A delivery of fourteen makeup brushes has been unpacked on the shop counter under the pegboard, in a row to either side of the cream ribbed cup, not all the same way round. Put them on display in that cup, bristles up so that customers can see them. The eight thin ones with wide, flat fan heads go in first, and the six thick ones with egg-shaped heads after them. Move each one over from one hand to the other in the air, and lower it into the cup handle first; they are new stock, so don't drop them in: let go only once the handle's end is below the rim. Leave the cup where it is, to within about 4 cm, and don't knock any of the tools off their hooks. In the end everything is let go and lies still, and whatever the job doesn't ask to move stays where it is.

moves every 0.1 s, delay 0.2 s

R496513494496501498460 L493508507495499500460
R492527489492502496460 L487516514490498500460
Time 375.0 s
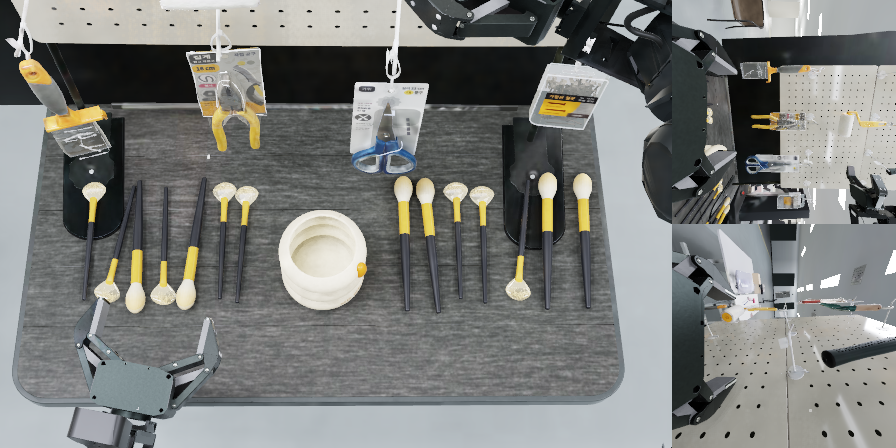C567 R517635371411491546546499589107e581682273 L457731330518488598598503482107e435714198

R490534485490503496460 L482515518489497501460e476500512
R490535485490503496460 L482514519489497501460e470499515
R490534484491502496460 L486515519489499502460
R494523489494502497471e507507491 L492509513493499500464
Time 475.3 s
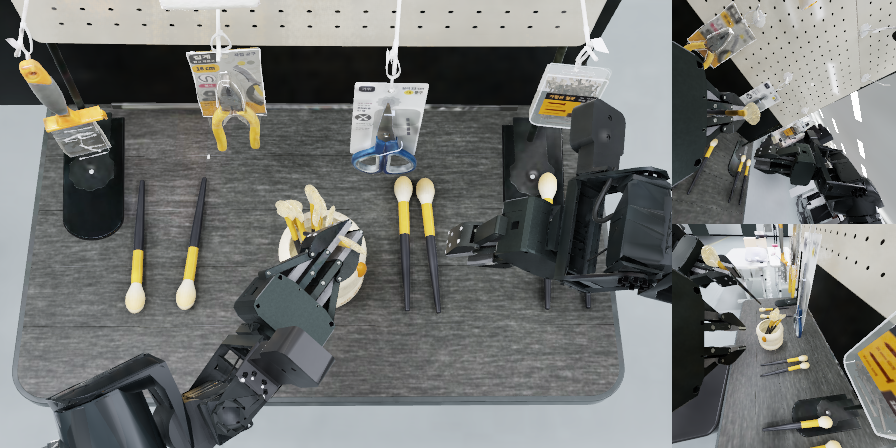C567 R540727340443579523579560491023e598688257 L505711340555505583572547449008e402698250

R533519504505502491500 L495501510491496493492
R534519504505502491500 L495500510491496492492
R533519504506502491500 L495501509491495493492
R533519504506502491500 L495501509491495493492
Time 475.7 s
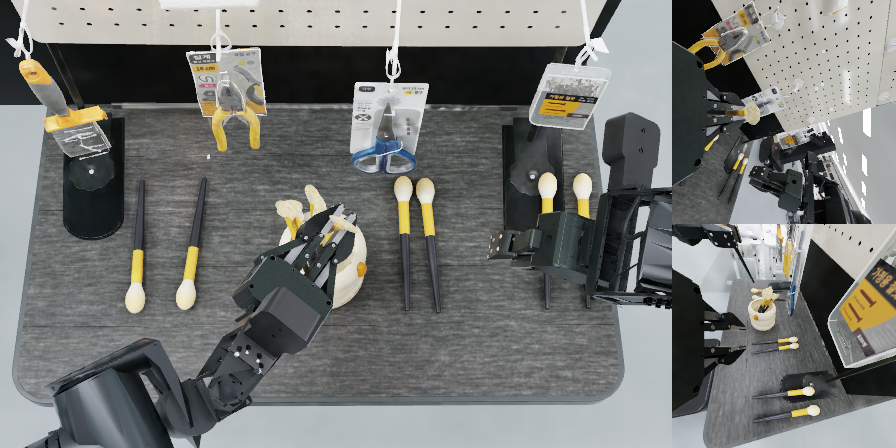C567 R553734342453583531586551494023e602688254 L504712343552511585579532448008e404699250

R534519504506502492500 L495500509490496493492
R534519503505502492500 L494500510491496493492
R533521504505502491500 L494500510491496493492e509507497
R532522506506502490500 L495503510490496493492e511508497
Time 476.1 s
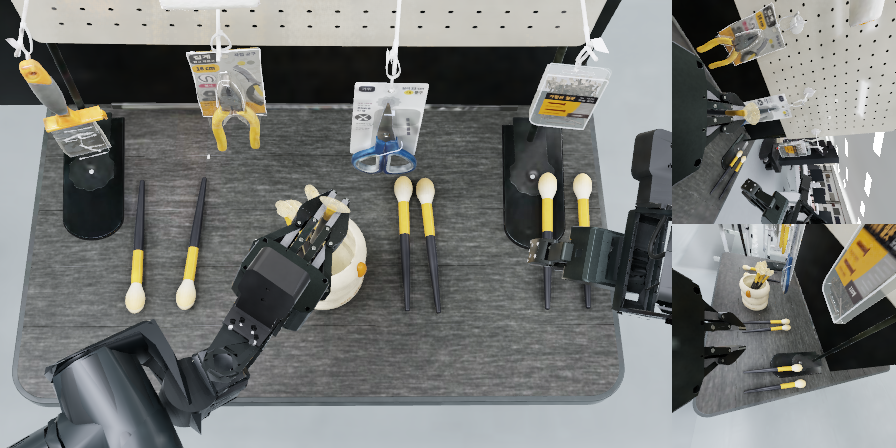C567 R567742344465585540592540496023e605688249 L502712348548519586585515449008e407701250

R530523505506501490500 L495502510491495492492
R526525507506501490500 L495513509491496494492
R523529510506502489500 L496526508490497496492
R519529510506502490500 L496530507490497497492
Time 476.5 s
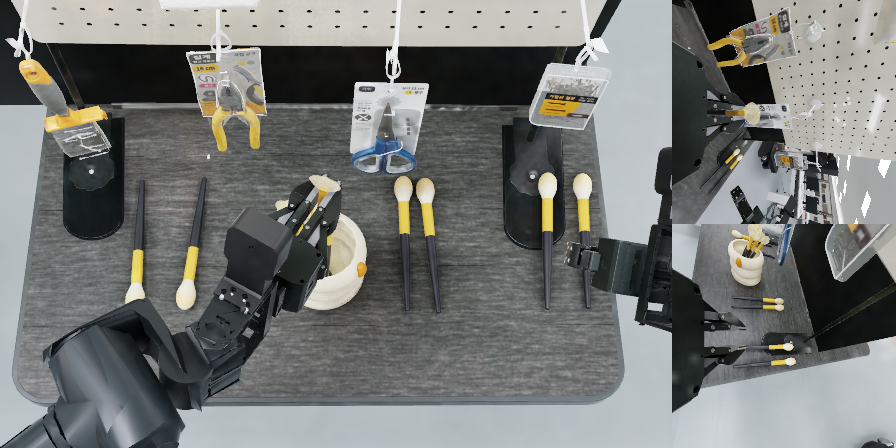C567 R577750348476584548596528497023e607689246 L501714351546525586588502453008e411703249

R513530511506501491500 L498532505492498498492
R509531514506501490500 L498536504493500499492
R505530513505501491500 L499537502494500500492
R502519509503501495500 L500525500496500500492
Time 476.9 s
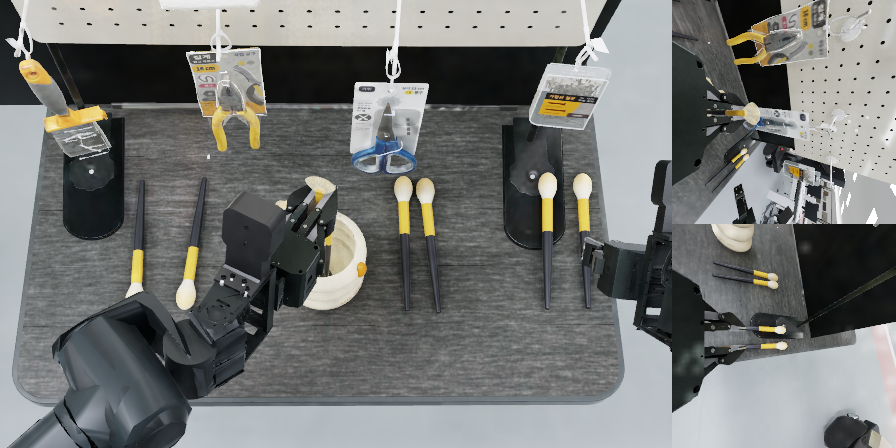C567 R584762354491581557599513497023e605691246 L500728354545534583589493455008e414705249

R502515508502501495500 L501520499497500500492
R503514510503501495500 L500519500497500500492
R500515509503501496500 L500520499497500500492
R501512507502501496500 L500516499
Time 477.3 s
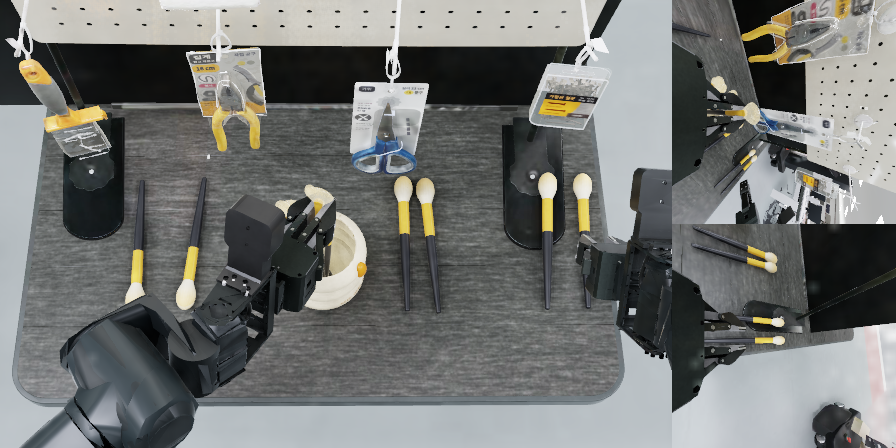C567 R584768358497579561600507497023e600694248 L500736355545538581589491455008e416706249

R500509506502500497500 L501513499498500501492
R501507505502500497500 L501511499
R502507504 L501509500498500500492
R502507504501501498500 L500508500
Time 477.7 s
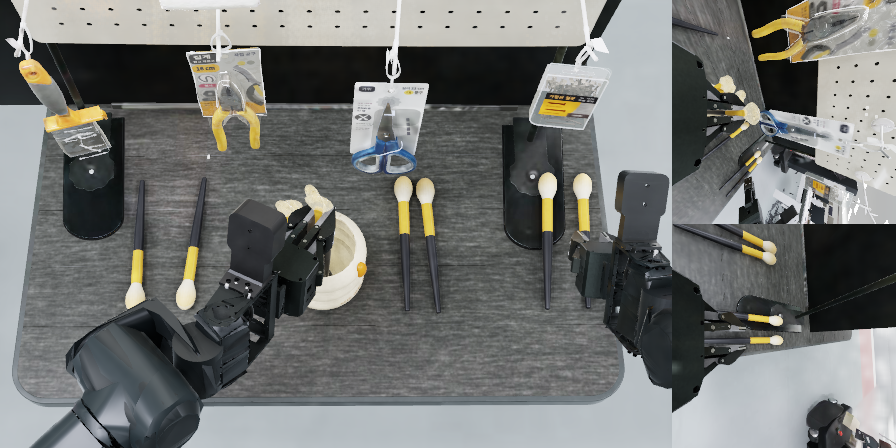C567 R584771360500578563600503497023e597695250 L500740355544540580589490456008e417707249

R502506505501501498500 L501507500
R501507503501500497500 L501507500499500500492
R501504502 L501505499
R501502500 L501502499
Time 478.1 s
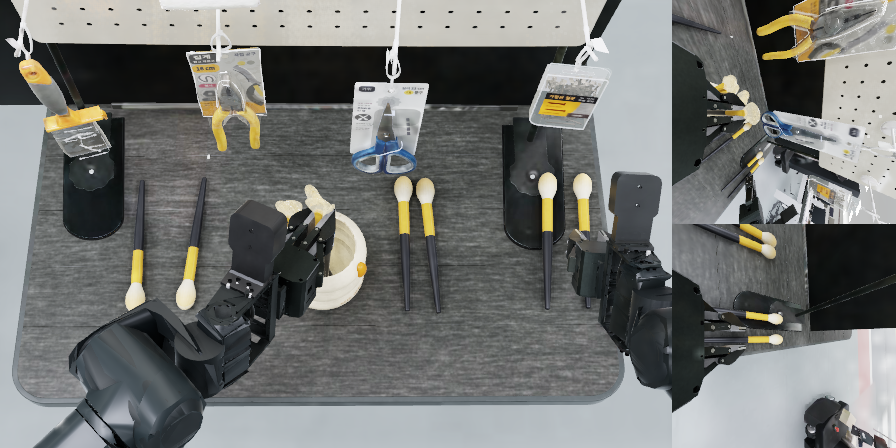C567 R584774362502577564600500496023e596696251 L500743355544541580589489456008e418707249

R502500500
R502500500
R502500500
R502500501
